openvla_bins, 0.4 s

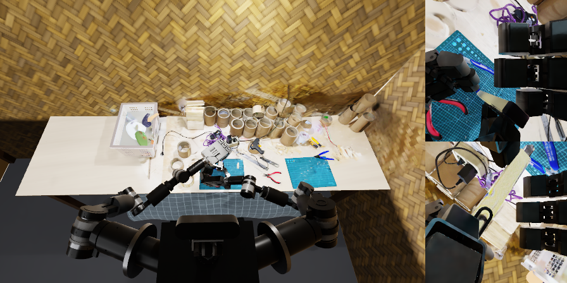R 36 161 1403, 18 -85 50, 98 17 -7, 27, tips -109 -69 128, -103 -103 125, -74 -117 127, -53 -137 120. L 63 127 1339, -2 51 86, 19 -84 50, 0, tips -108 76 122, -93 90 108, -54 88 103, -33 107 98. Camera 1378, 2 -51 -86

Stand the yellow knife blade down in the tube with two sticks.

137 149 119 124 126 142 97 128 131 131 122 120 133 120 117 132 121 117 132 113 112 115 127 128 128 0 128 128 128 128 128 128 128 128 128 128 128 128
